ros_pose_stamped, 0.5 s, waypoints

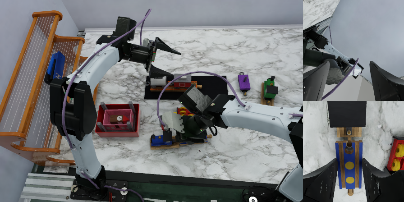R 192 -9 45, -4 48 -88, 99 14 3, 44. L 368 45 235, 1 -93 -36, 60 -28 75, 70. Camera -128 5 865, 49 14 -86, 8 -99 -12
right_pose: {position: {x: 0.1923, y: -0.0094, z: 0.0451}, orientation: {x: -0.631, y: -0.735, z: -0.174, w: 0.178}}
right_gripper: {position: 0.0435}
left_pose: {position: {x: 0.3682, y: 0.0454, z: 0.2354}, orientation: {x: 0.781, y: 0.265, z: -0.175, w: 0.538}}
left_gripper: {position: 0.0703}

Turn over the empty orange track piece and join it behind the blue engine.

right_pose: {position: {x: 0.1908, y: -0.0135, z: 0.0275}, orientation: {x: -0.640, y: -0.729, z: -0.166, w: 0.179}}
right_gripper: {position: 0.0000}
left_pose: {position: {x: 0.3682, y: 0.0454, z: 0.2355}, orientation: {x: 0.781, y: 0.265, z: -0.175, w: 0.538}}
left_gripper: {position: 0.0704}
